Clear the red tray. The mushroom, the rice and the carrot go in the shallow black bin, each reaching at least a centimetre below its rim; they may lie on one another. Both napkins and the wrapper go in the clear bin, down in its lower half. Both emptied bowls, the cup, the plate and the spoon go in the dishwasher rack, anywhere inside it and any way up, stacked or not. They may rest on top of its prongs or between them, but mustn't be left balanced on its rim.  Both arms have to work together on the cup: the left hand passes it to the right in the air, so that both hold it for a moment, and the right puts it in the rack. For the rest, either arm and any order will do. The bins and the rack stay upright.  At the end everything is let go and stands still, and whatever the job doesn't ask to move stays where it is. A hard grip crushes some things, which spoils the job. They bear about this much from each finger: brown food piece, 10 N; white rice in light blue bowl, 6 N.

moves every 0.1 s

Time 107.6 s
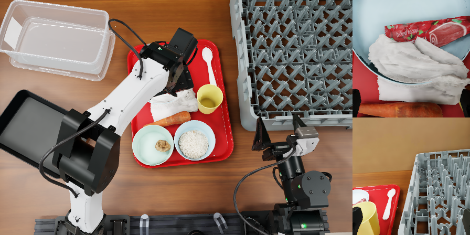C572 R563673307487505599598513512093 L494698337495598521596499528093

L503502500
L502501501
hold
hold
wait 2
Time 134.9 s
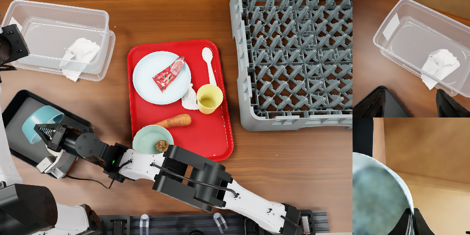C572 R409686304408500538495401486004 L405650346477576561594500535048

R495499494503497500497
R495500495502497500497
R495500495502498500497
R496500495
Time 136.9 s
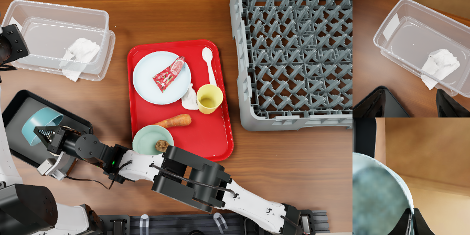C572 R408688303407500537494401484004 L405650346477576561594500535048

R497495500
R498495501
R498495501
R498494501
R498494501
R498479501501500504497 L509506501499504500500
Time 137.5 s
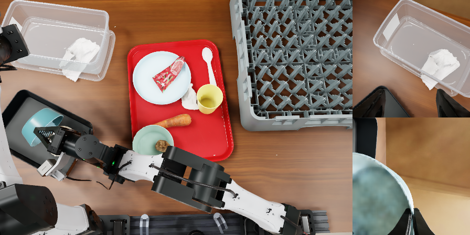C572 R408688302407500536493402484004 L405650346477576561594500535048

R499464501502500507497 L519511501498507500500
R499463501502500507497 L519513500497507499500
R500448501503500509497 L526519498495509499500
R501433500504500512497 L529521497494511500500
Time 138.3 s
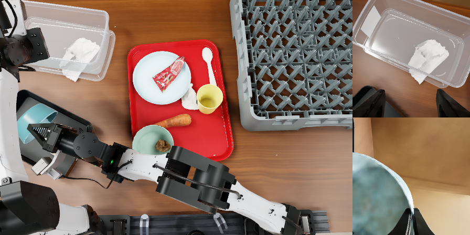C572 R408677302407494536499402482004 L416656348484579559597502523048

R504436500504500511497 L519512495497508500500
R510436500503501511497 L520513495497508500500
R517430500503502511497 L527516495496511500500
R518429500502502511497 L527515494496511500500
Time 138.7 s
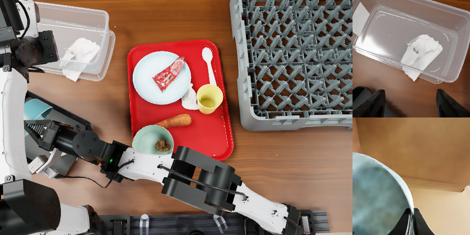C572 R409667302407488535505402480004 L421659348488580558599503517048

R530437502499505509497 L525514494496510499500
R541454505496507505497 L524514494497510499500
R548465508493509502497 L527516495496511499500
R539468510494508503497 L523514494497509499500
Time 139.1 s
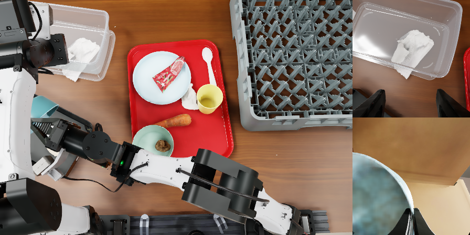C572 R418658300408488538505402482004 L427662349492581558599503510048

R541471512493510503497 L522514494497509500500
R547479515491511501497 L523516493496509500500
R554485518488513500497 L526516494495511500500
R545481518491512502497 L521514494496509500500
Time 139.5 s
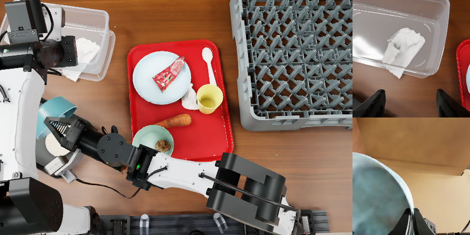C572 R429657300411494545501401489004 L432664349495582557600504504048

R546480519491512503497 L521517494496509500500
R549486517489513502497 L523520494495509499500
R556490518488514501497 L526522494494510499500
R546487517490512502497 L521520494495509499500
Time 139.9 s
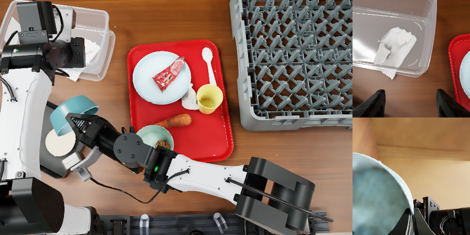C572 R441657303415502553497400498004 L437665349498582557600504498048

R546486517490513503497 L521522494494509499500
R549490516489513503497 L522525494493510500500
R556493516487515502497 L526527494493511500500
R546490515490513503497 L522525494493509500500
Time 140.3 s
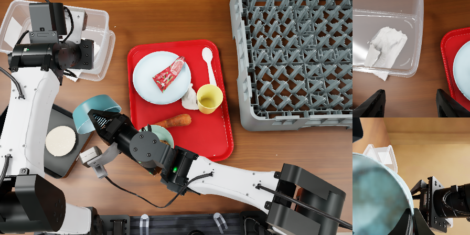C572 R453657305421511560494401509004 L442668350501583555599505491048

R546489515490513505497 L521525494493509499500
R549493514489514504497 L522524494494510499500
R556497515487515503497 L525525494493511500500
R546492513491514504497 L522524493494509500500
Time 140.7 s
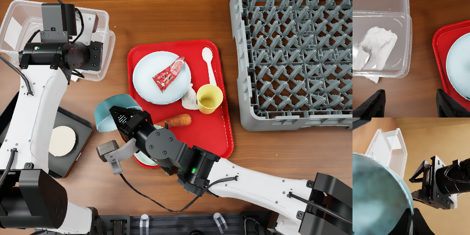C572 R466658307427518566494402520004 L447671350504585553599505485048

R546491513491514505497 L522524493494509500500
R549497512489514504497 L522524493493509500500
R556500514488516504497 L525526493493511500500
R544495512491514506497 L520524493493509500500
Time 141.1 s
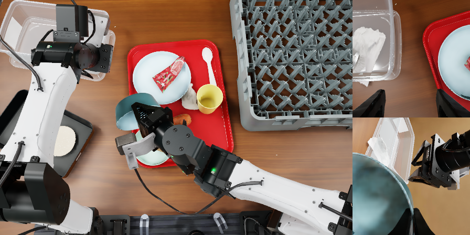C572 R478658310434526571496405531004 L452675351507586550598505478048

R544495510491514506497 L520522493494509500500
R548500510489514505497 L522522493494510500500
R555501511488516505497 L526524493494511500500
R541496509492513506497 L521521493494509499500
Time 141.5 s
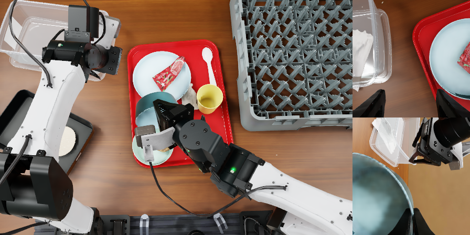C572 R490659312442533575501409541004 L458678351509587548596505472048

R540497508492513506497 L520521493494509499500
R546503508490514505497 L522521493494510500500
R553503509488516506497 L526522494494511500500
R553500508489516508497 L528522494495512500500
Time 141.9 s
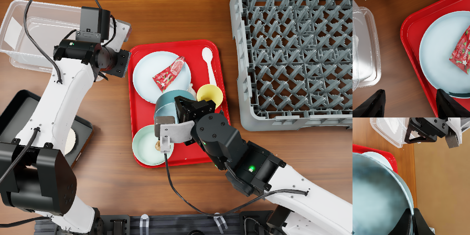C572 R503660315452541578508414550004 L463682350512589544594504465048

R551501507488516508497 L527520496495511500500
R549503506488515508497 L526518496496511500500
R548503505488515509497 L527518496496512500500
R548500505489515510497 L527516497496512500500
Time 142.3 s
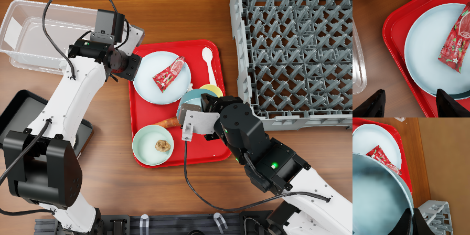C572 R519663317463550578519421559004 L470687350514591540590504458048

R545499504490514509497 L527514498496512499500
R544497504491514510497 L527514498496511499500
R543495505491514510497 L527515497496511500500
R542492505493514510497 L527515496496511500500
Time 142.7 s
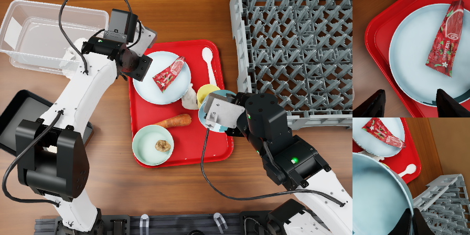C572 R534667319474560576532431565004 L477690351517591537587504450048

R540489506494514511497 L527516496496512500500
R541487506494514512497 L526516496496512500500
R539486505495513511497 L525515496496511500500
R538487505495513511497 L526516495496512500500
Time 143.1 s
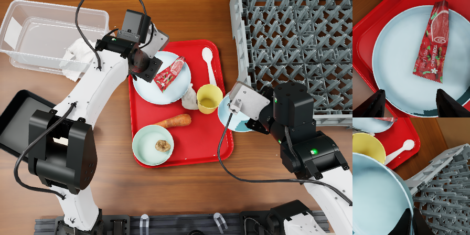C572 R549668321482566573547441565004 L483694352519592533582504443048

R538488505495513511497 L527516495495512500500
R536490505494513510497 L526516494495511500500
R537493505494513510497 L519512493496509499500
R538493505494513511497 L512509492496506499500
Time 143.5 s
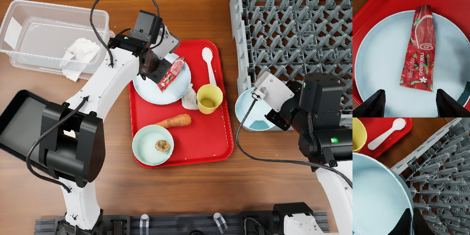C572 R562669322487572569561451562004 L489697352521593530578503437048

R537493505495513510497 L507505493497505499500
R536492505495513510497 L506505494497504499500
R538493505495513510497 L506506493497504499500
R536493505496513509497 L505506493497504499500
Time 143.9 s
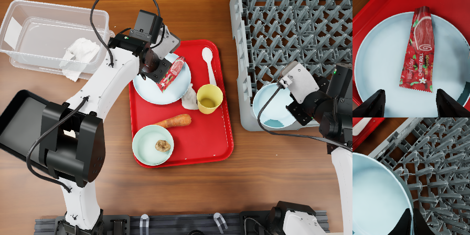C572 R574670324491576564572461557004 L489697352521593530577503437048

R537493505496514509497 L505506493497504499500
R538493504496514510497 L505506493497504500500
R537493504496514510497 L505506493497503500500
R537494504496515510497 L505506493497503499500
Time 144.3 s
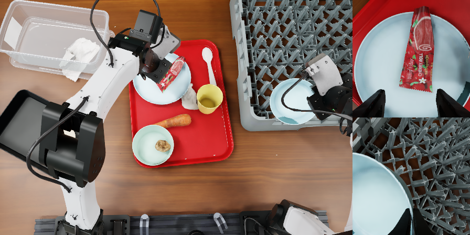C572 R587671325494581559583471548004 L489697352522593530577503436048

R538494505496515510497 L505506493497503499500
R536493505497515509497 L505506493497503500500
R538494504497515509497 L505506493497503500500
R539494503496516510497 L505506493497503500500
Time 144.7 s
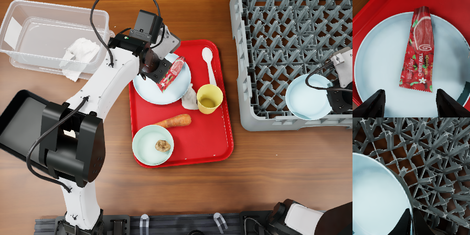C572 R601672327495585552592483536004 L489697352522593530577503436048

R537494503497516509497 L505506493497503499500
R538494504497516510497 L505506493497503500500
R537494503497516510497 L505506493497503500500
R536494504498516509497 L504506494497503500500
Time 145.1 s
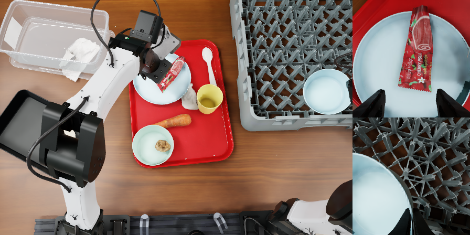C572 R613673329495588547597493522004 L490697352522593530577502436048

R524494501499512507497 L504506495497503499500
R519493501500510506497 L504505495497503499500
R518492500500510506497 L504504495498503499500
R519493500500510505497 L503504495498502499500
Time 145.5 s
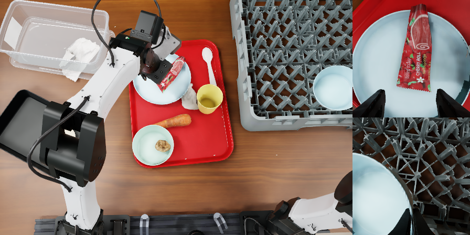C572 R619674330495589546599499514004 L490698352522593529576502436048

R517494499500509505497 L503504496498502500500
R514494499500508505497 L503504496498502500500
R513493499500507504497 L503504496
R512493499500507504497 L503504496
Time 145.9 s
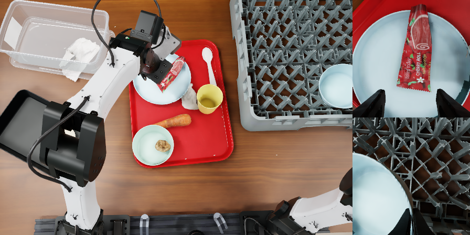C572 R623674331495590544600502509004 L490698352522593529576502436048

R512493498501507504497 L503504496
R513494498501507504497 L503504496
R510494497501506503497 L503504496
R507494498501505503497 L503504496
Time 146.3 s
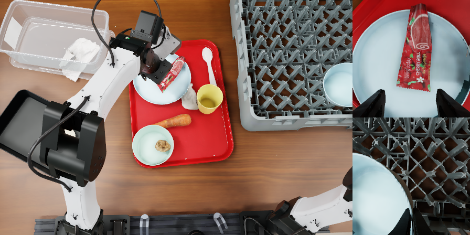C572 R626674331495590544600504505004 L490698351522593528576502435048

R504493497501504502497 L503503496
R504493497501503502497 L503502497
R503493497501503502497 L502501498
R503493497501503502497 L501500498
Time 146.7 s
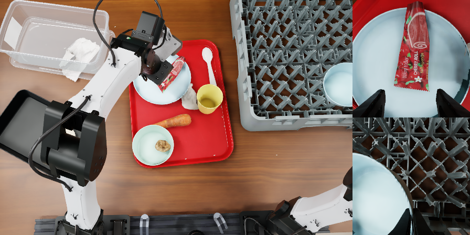C572 R626674331494590543600504504004 L490698351522594527576501435048

R504493497501503502497
R504493497501503502497
R504493497501503501497
R503493497501503501497
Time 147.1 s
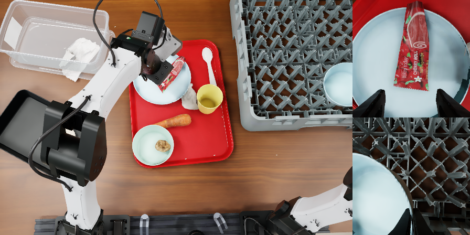C572 R626674331494590543600504504004 L490699351522594527576501434048

R503493497501503501497
R504493497501503501497
R504493497501503501497
R503493497501503501497
R503493497501503501497
R503493497501503501497
R503493497501503501497
R503493497501503501497
R504494497502503501497
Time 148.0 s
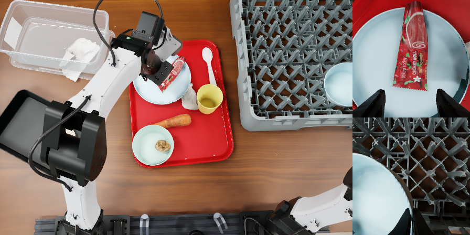C572 R626674331494590543600505503004 L491699351522594527575501434048

R503495498
R501496499
R499496500
R499496500
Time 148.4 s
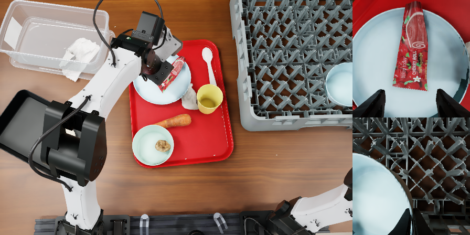C572 R627674330494590544600506502004 L491699351522594527575501434048

R499496500
R500496500
R500496499
R511497502499503502497 L507511507500503500525
